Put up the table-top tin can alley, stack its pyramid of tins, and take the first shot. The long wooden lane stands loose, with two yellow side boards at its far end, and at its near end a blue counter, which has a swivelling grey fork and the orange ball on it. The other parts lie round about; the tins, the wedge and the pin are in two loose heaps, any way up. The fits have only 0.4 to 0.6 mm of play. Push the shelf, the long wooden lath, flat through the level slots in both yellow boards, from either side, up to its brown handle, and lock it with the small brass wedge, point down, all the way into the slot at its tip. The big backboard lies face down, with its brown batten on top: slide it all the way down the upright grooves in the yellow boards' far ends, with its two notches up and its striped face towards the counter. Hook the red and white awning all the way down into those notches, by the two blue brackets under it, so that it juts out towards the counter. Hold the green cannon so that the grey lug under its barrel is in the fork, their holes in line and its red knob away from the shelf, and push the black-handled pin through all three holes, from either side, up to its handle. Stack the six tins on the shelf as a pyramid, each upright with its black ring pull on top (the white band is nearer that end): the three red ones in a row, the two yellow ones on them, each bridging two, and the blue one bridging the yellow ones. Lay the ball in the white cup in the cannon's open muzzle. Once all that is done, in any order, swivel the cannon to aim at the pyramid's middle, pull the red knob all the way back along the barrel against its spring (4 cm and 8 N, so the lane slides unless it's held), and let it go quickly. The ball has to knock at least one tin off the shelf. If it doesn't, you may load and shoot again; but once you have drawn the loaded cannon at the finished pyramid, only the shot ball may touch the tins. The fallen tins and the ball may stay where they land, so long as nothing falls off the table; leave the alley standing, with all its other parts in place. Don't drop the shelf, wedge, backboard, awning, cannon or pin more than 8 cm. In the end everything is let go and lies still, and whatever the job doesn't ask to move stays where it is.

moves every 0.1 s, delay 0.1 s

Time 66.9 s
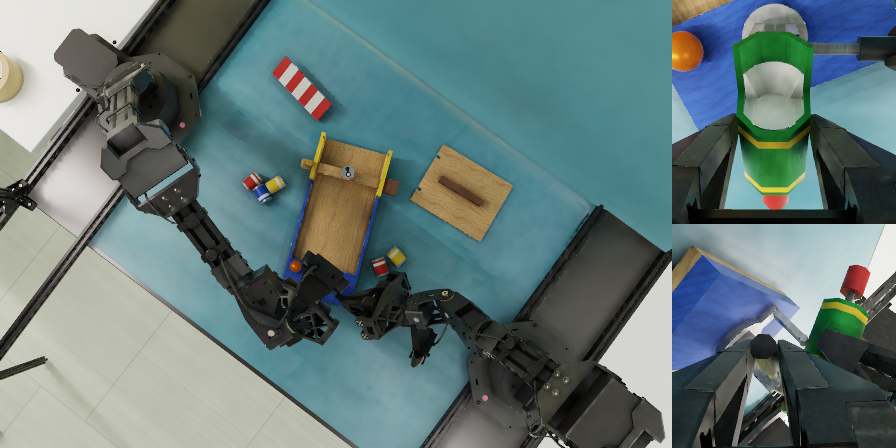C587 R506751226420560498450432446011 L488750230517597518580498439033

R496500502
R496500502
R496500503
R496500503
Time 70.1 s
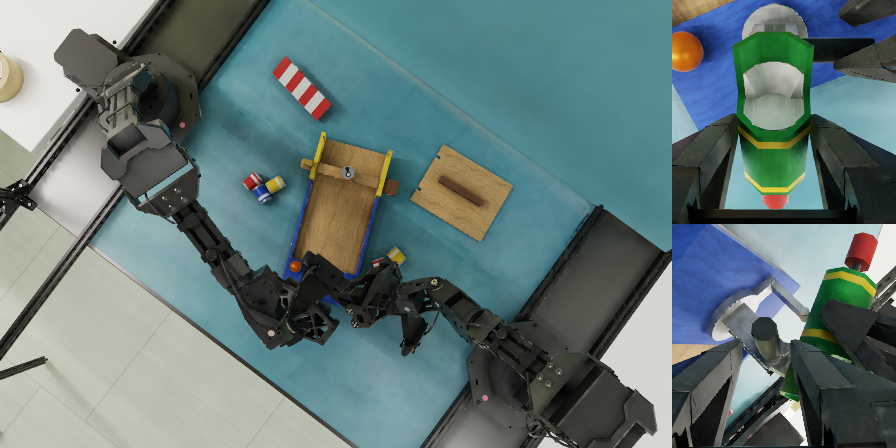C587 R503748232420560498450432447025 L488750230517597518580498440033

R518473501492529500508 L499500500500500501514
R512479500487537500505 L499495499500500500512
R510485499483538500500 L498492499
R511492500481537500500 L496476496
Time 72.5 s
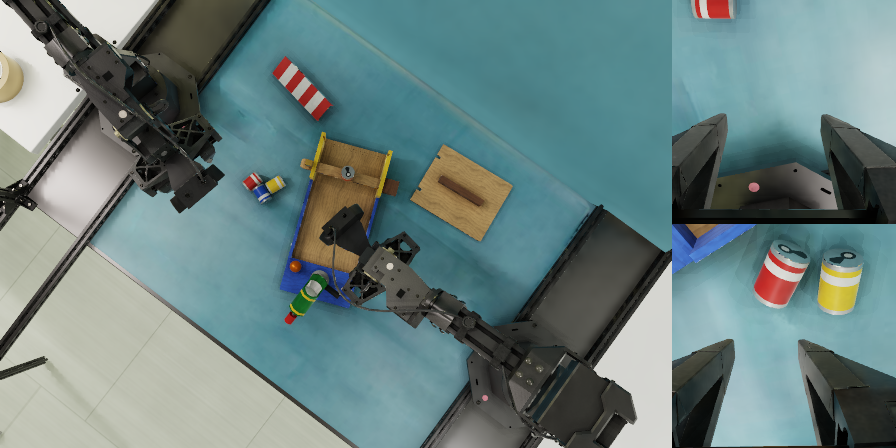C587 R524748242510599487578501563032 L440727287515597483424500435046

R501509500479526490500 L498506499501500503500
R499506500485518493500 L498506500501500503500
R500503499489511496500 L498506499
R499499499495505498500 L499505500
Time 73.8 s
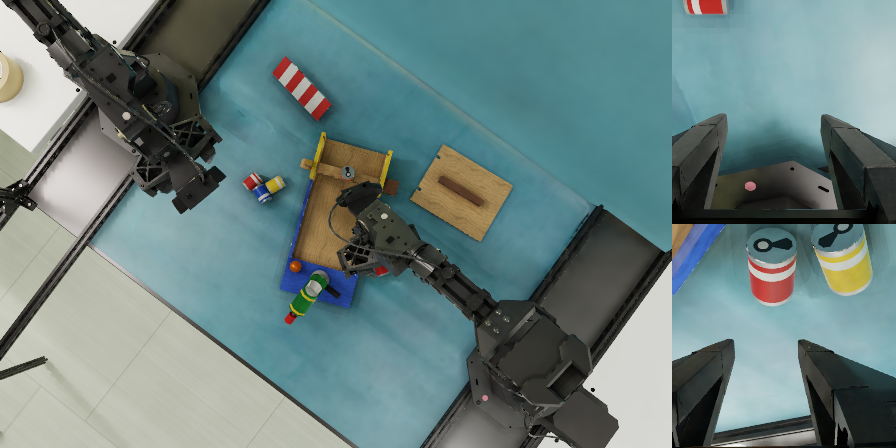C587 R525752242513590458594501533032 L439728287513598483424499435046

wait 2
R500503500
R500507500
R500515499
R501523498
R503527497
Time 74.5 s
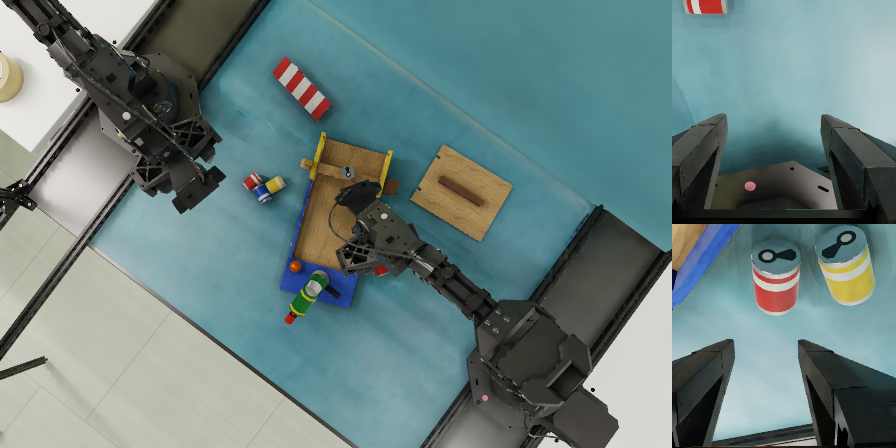C587 R524754243512591460594502533032 L439728287513598483424499435046

R503527496
R503525496
R503524496
R504518495
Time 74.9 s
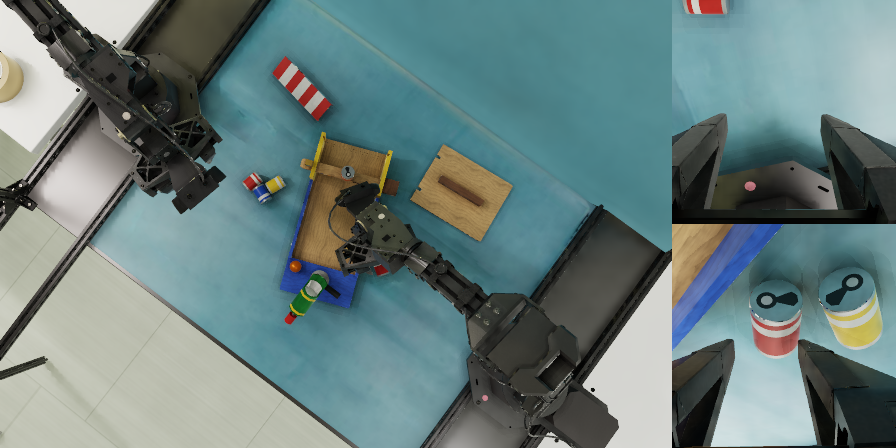C587 R524761243512591460594502533032 L439728287513598483424499435046

R504512495
R504507495
R504507495
R503506496
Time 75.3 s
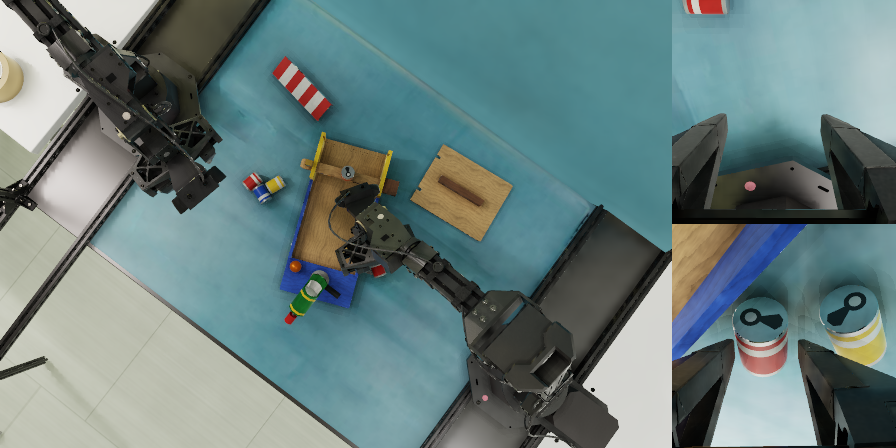C587 R524763243512591460594502533032 L439728287513598483424499435046

R504507496
R503505496
R501503498
R500501499499500500468
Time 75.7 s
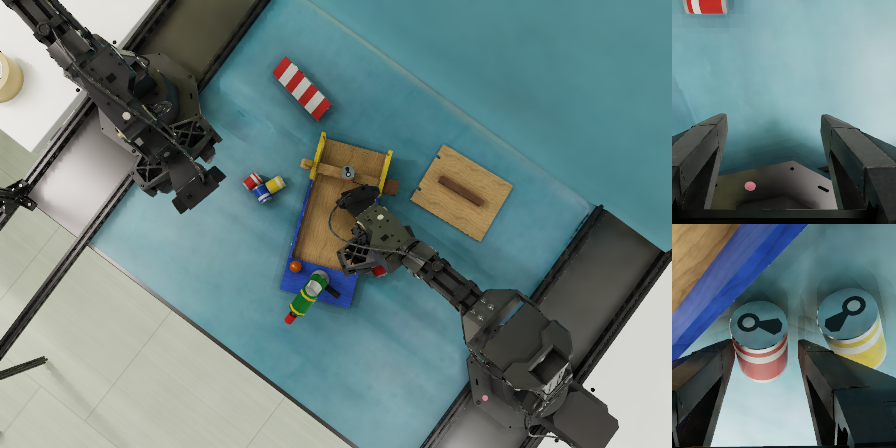C587 R525764242513590459594502533032 L439728287513598483424499435046

R500501499499500500468
R500500500500500500475
R500500500500500500476
R500500500500500500476
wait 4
R500496500
R500492500
R500479501505499502490
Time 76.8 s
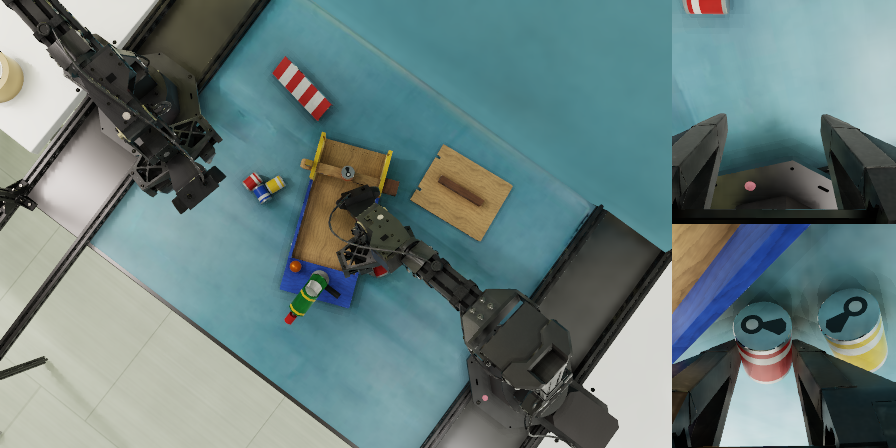C587 R525764242513590458594502533025 L439728287513598483424499435046

R499467503511497505490
R500457507524493511490
R501455509534491515490
R502457514539489518490
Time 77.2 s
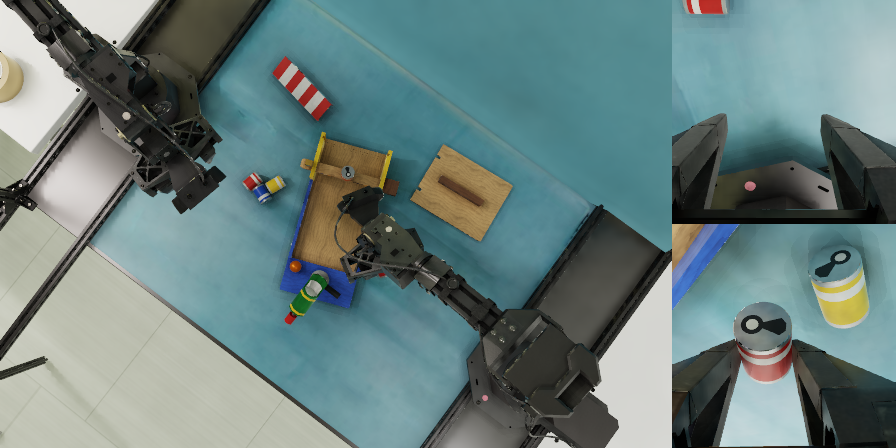C587 R526755243509596474592502539025 L439728287513598483424499435046

R502461518540488519490
R502466525539488520490
R501469530539487520490
R497474537538486520490
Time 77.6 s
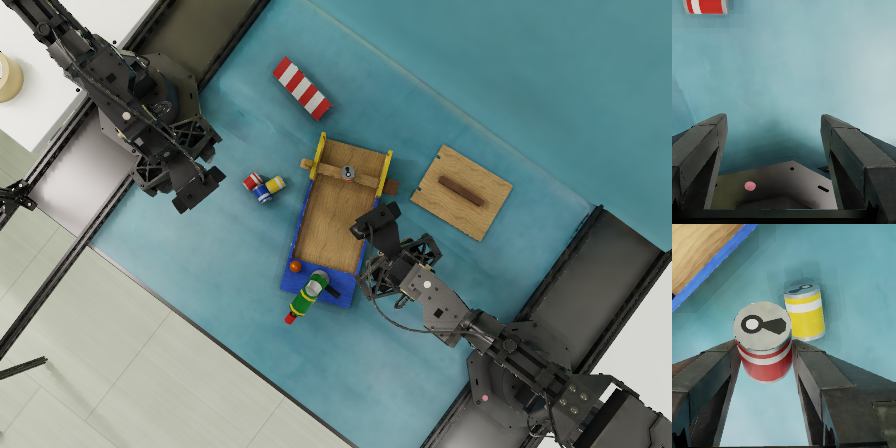C587 R527743249486597519585501553025 L439728287513598483424499435046

R494476543538485521490
R492483551534485520490
R489487557531484520490
R486497557524484518490
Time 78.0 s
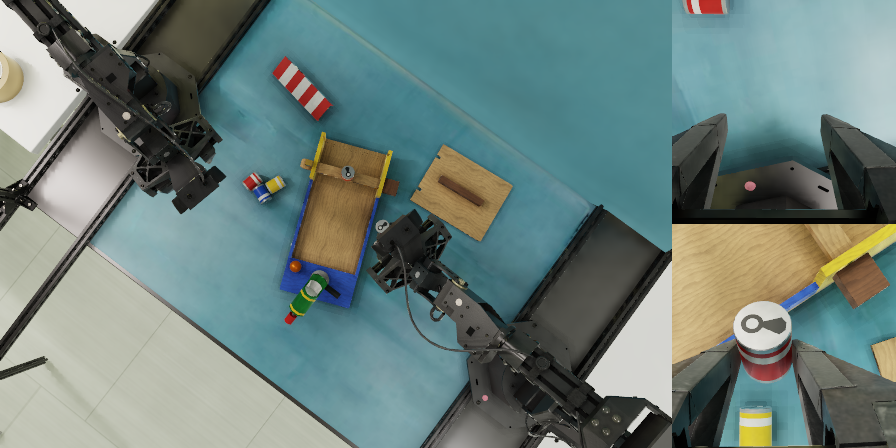C587 R524736264457574552574495567025 L439728287513598483424499435046

R490504539514488512490
R486510537510485512490
R483518537508482514490
R484525539506481516490
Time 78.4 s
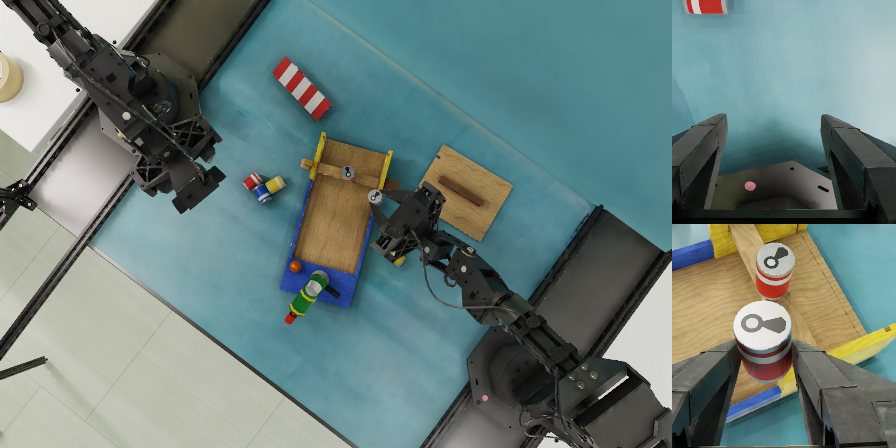C587 R520739279437556554561493579025 L439728287513598483424499435046

R490523528502486513490
R493517515500490509490
R495507507500495505490
R496499505501498503490
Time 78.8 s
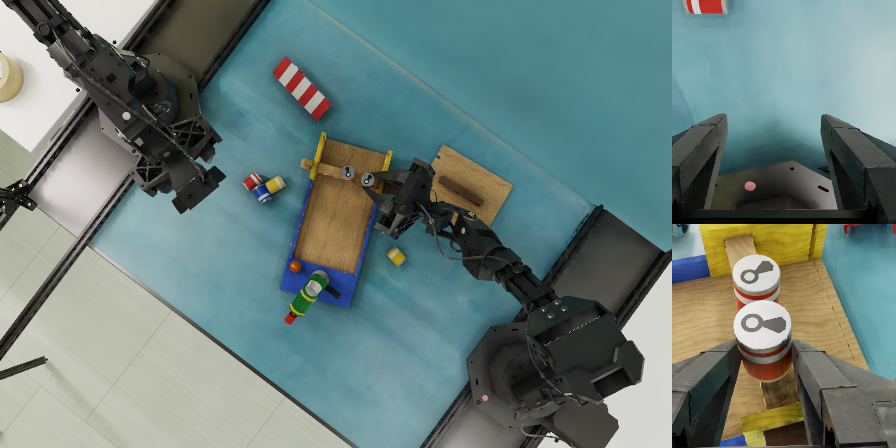C587 R517748286423546544549499587025 L439728287513598483424499435046

R498495504
R499494505
R499494505
R498494504
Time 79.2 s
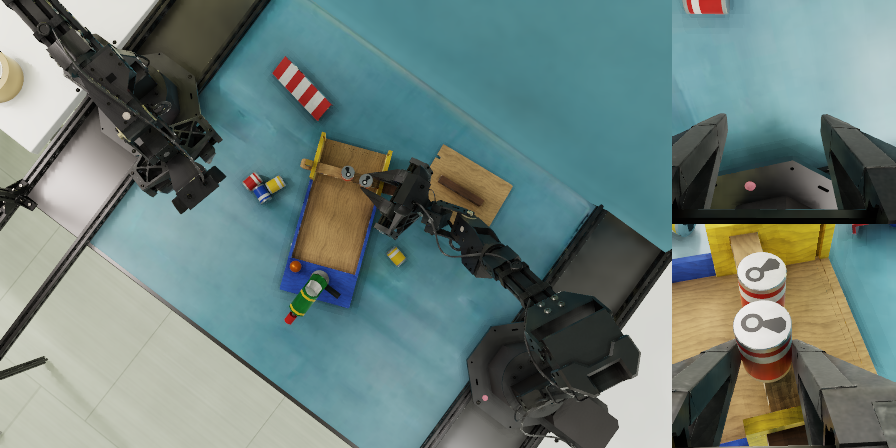C587 R516749286422546543548500588025 L439728287513598483424499435046

R500496503
R500497503
R500498502
R500498501
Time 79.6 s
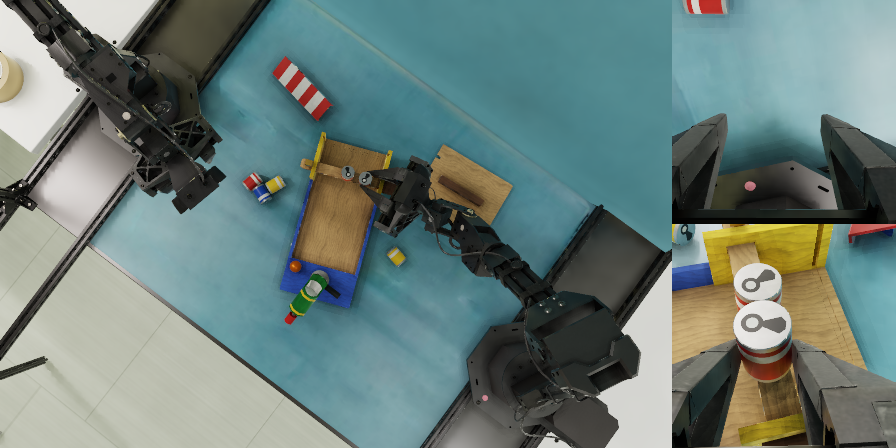C587 R516748287421545543548499588025 L439728287513598483424499435046

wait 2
R498504501497500502490
R496507504496499504490
R497509504497499503490
R498509501
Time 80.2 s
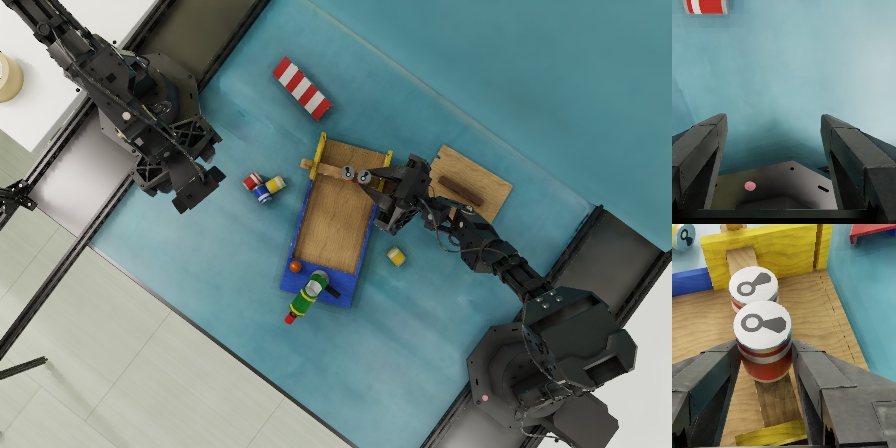C587 R515749288420543542548503588025 L439728287513598483424499435046

R499507500
R499505499
R499503499
R499502499
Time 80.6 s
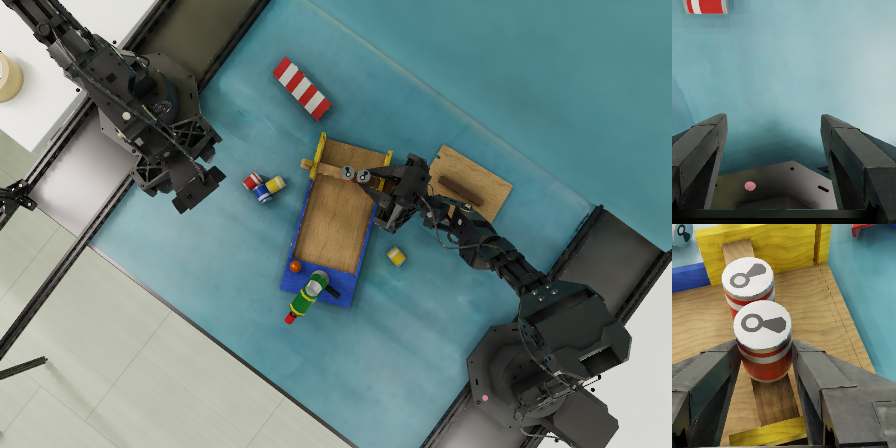C587 R515751289420543541548505588025 L439728287513598483424499435046

R499502499
R499501499
hold
hold
R499501499500500500516
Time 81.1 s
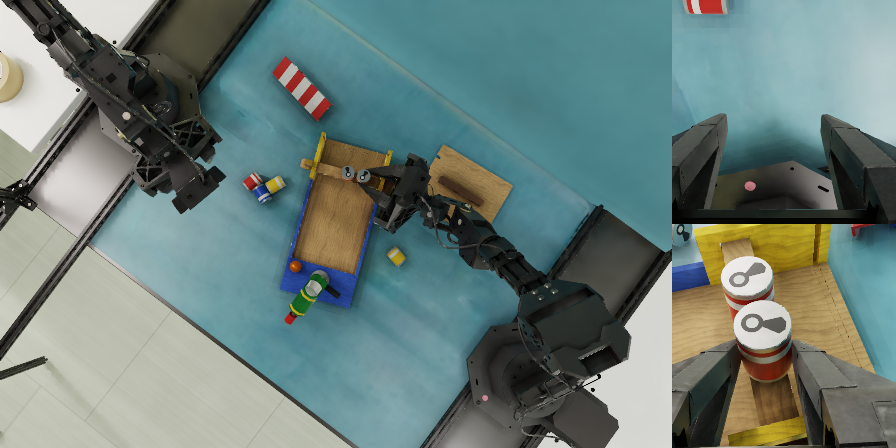C587 R515751289420543541548505588025 L439728287513598483424499435046

R499501499500500500516
R499501499500500500514
hold
hold
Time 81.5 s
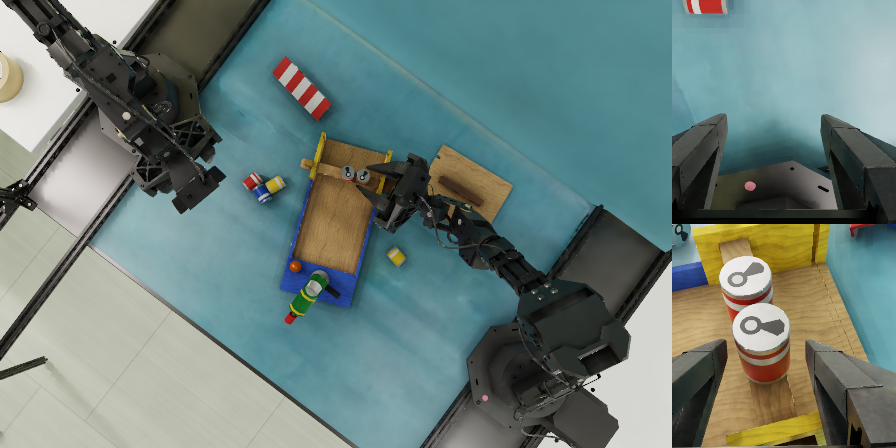C587 R515751289420543542548505588040 L439728287513598483424499435046

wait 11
R506492497 L501498500498496499493
R512485495 L502495499495492498493
R518468491503504497500 L504495498492481499500
R525455490507509493500 L507498498490472501500
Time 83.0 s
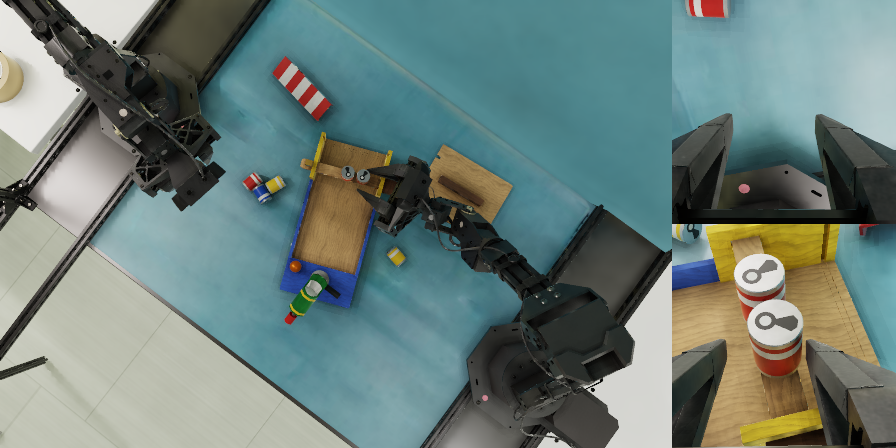C587 R516749287420544541547504588040 L439727287515597480429497430040

R529455480507515485500 L510507497493465505500
R530462471505519480500 L512516497496462509500
R531474459500518477500 L513525497500461511500
R535485452494517477500 L514529498502461512500
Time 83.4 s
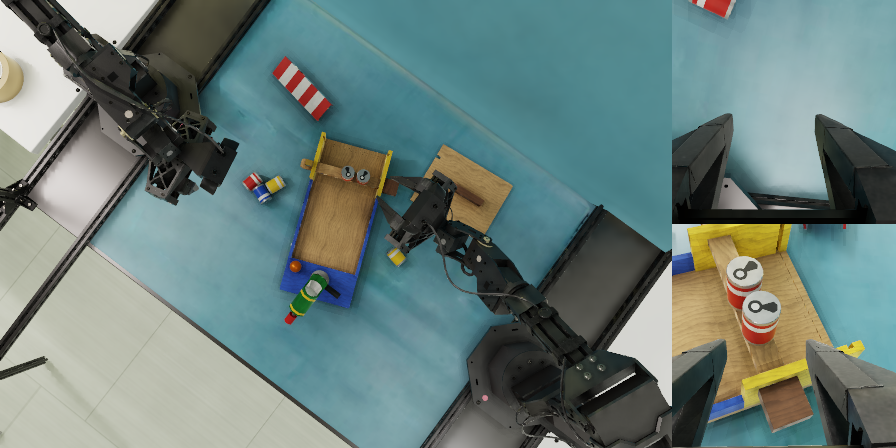C587 R526735280437553557560487579040 L442729285517596479466486407039

R537491457491516481500 L515531497504461512500
R528497466490510487500 L511520499503475507500
R531501460485510488500 L512520498503475507500
R536501452479511487500 L513524496503468507500
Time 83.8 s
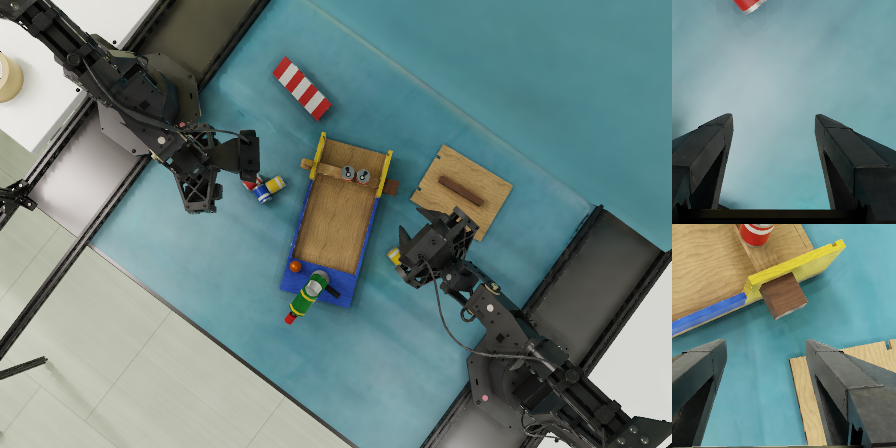C587 R537731265460570560568478570040 L446739284510599489509488401039

R540501443475510485500 L515530496504462509500
R541500441472509487500 L513529496504465507500
R541497442470509490500 L510526498504469506500
R534495450473508494500 L507518499503478503500
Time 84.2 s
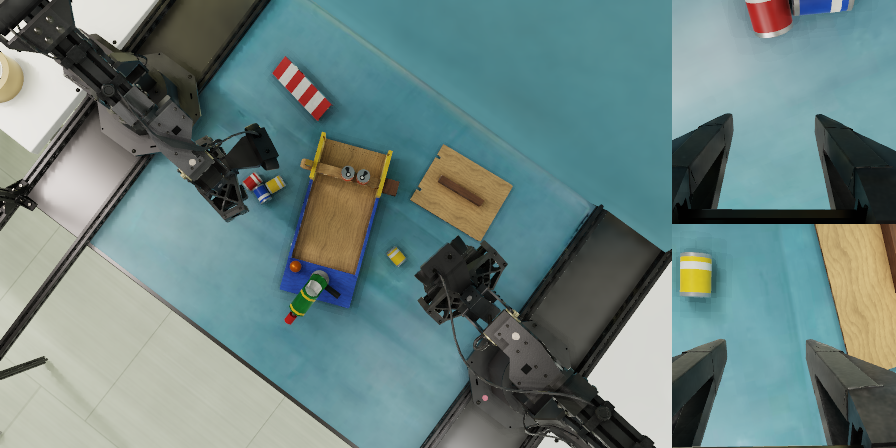C587 R551731246479590539572487568040 L450749282503600497551496414039

R530492459477508496500 L505512500503485502500
R521492473485506498500 L504505500501493501500
R514494483490504499500 L504501500
R507496493495502500500 L503499501
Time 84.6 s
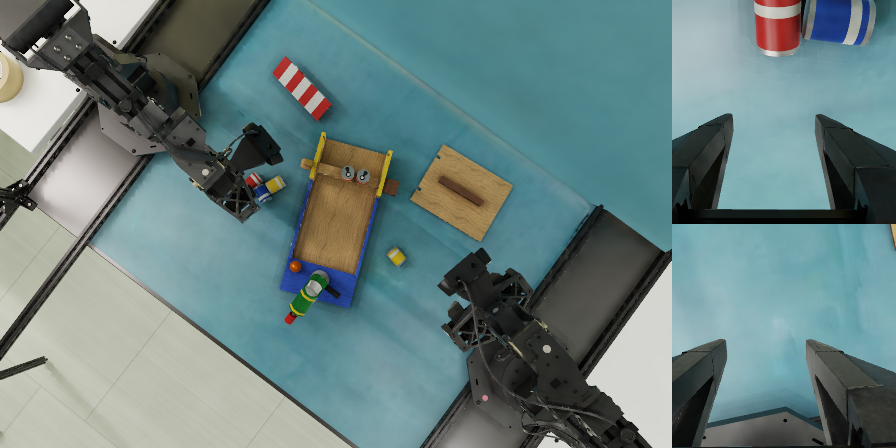C587 R561729231485597518577500564040 L451753282500600500564500423039

R504498499497502499500 L502499501
R502499502 L502498501
R501499502 L502498501
R501499503
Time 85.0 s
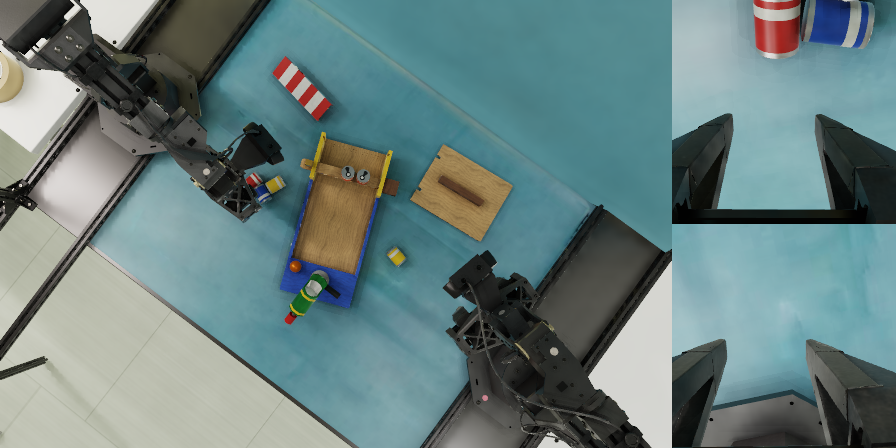C587 R562728230485598515577502564040 L451753282500600500565500424039

R501499503
R501500503
R501501502
hold
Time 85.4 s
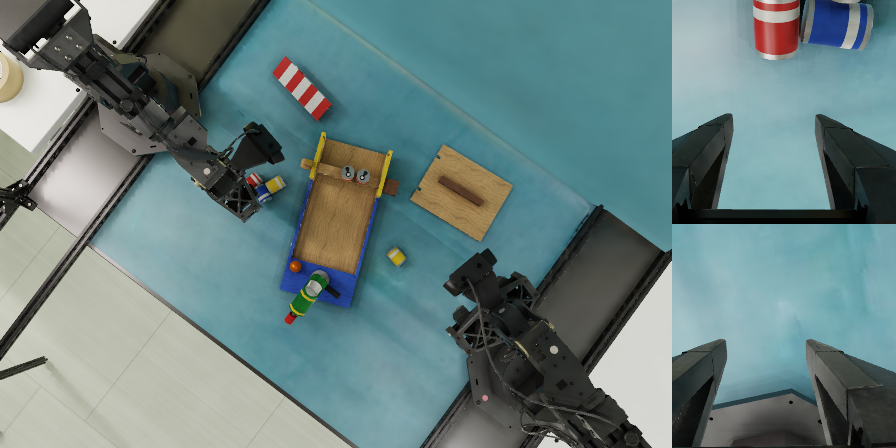C587 R562728230485598515578502563040 L451753282500600500565500424039

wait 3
L500504500
L500508500
L500518501
L498527502
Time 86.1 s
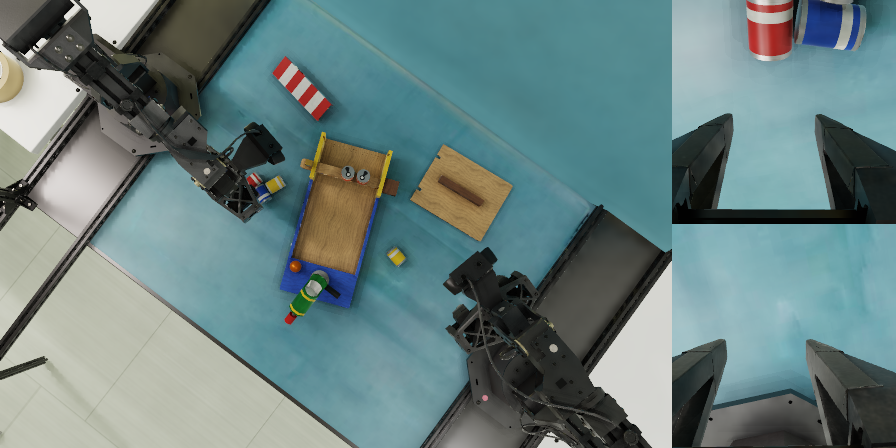C587 R562728230486598514578502563040 L452754281501600498565498424039

L497532504
L495532505
L495524505
L495517505
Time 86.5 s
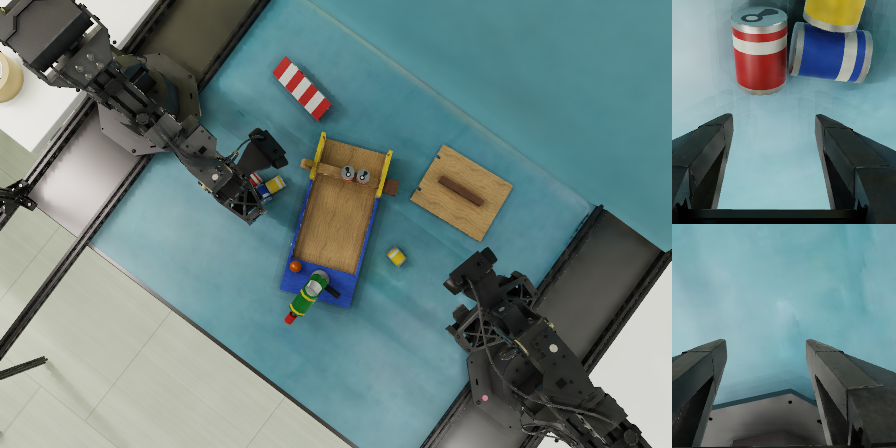C587 R562728230486598514578502563040 L453762281502600498565498424039

L495510505
L495507505
L498506508
L502505511
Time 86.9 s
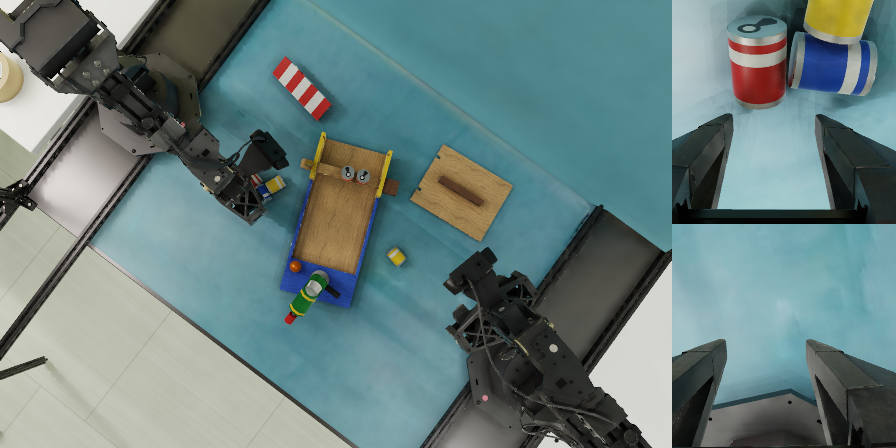C587 R562728230486598514578502563040 L453764281502600498565497424039

L504505512
L504505512
L504505511
L505504511
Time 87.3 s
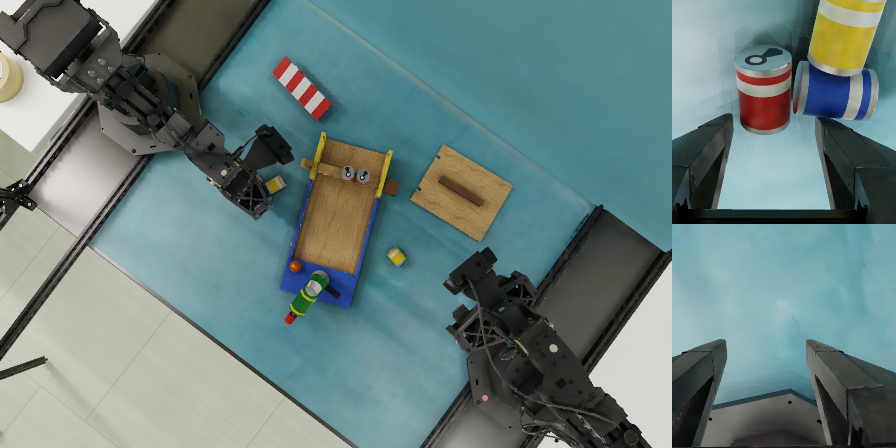C587 R562728230486598514578502563040 L455765284502600499565498424039

L506504510
L506504510
L506503508
L505502507
